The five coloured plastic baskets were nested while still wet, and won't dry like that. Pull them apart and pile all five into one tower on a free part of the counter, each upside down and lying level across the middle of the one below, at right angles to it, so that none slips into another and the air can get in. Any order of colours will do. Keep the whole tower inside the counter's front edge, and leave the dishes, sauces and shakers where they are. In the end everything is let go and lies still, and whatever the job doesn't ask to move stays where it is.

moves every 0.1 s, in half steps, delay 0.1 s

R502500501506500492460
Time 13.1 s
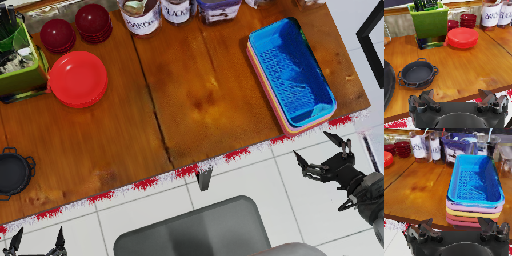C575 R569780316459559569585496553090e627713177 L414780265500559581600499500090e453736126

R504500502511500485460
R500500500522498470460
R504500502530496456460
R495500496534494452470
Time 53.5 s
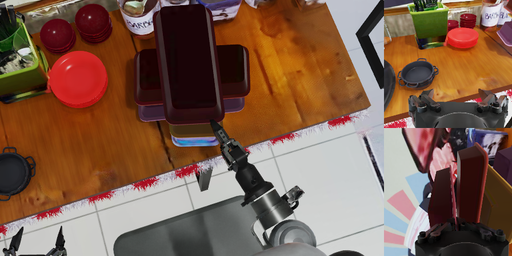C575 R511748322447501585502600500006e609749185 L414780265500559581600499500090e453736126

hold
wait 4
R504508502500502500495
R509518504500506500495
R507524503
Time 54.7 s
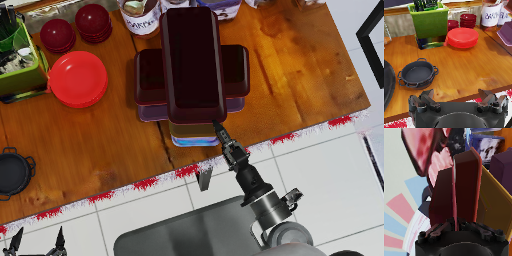C575 R512750322449500586501600501011e608749183 L414780265500559581600499500090e453736126

R502506501
R507506490498496499500
R511504481500494500500
R529504460501490498500
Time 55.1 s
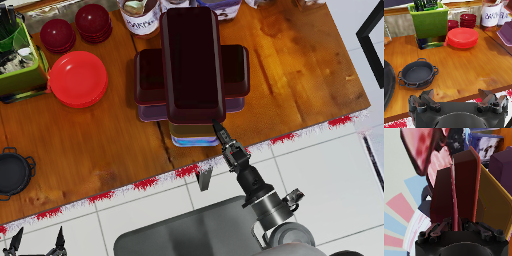C575 R513751321448500585501600501017e609746182 L414780265500559581600499500090e453736126

R543504442498484499500
R570510455497478497540
R587512475498472495540e577390503
R574514491500478491540e554426511
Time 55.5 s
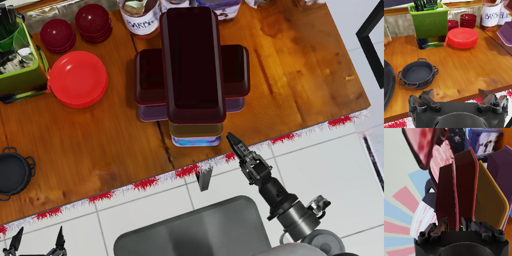C575 R522749313437498577498600501038e620730179 L414780265500559581600499500090e453736126

R555514500501488494540
R525508498499492497530
R511508500499498497517
R503504499499500497505
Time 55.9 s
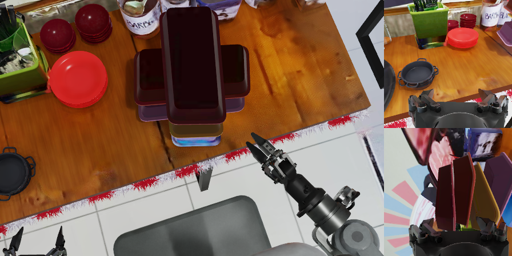C575 R531750312430500572501600501087e627721181 L414780265500559581600499500090e453736126

R501504498
hold
hold
hold
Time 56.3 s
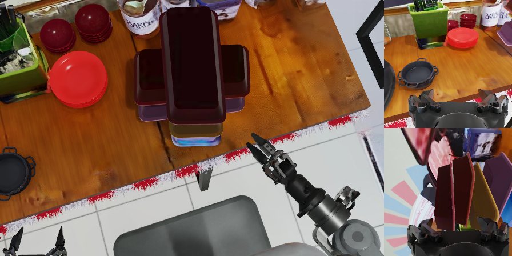C575 R531751312430501572501600501089e627721181 L414780265500559581600499500090e453736126

hold
hold
hold
hold
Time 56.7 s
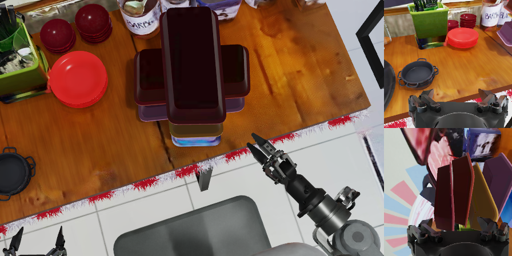C575 R531751312430501572502600501089e627721181 L414780265500559581600499500090e453736126

hold
hold
hold
hold
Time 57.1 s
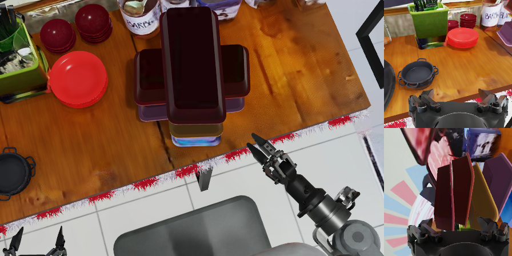C575 R531751312430501572502600501089e627721181 L414780265500559581600499500090e453736126

hold
hold
hold
hold
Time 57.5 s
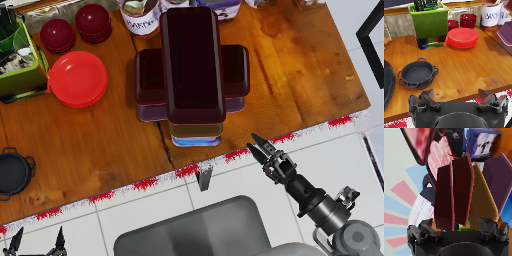C575 R531751312430501572502600501089e627721181 L414780265500559581600499500090e453736126

done
